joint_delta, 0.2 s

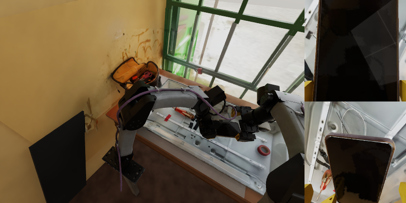R joints 12 107 100 -71 -12 75, 377 -133 169, 15 24 -96, -86 -45 -25, 92. L joints -35 104 84 -44 12 24, 337 -32 131, 23 -42 -88, -88 -47 0, 89. Camera -119 4 722, 56 36 -75, 54 -84 0

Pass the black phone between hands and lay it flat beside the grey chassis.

R499500472524495507501 L502495499505505502459
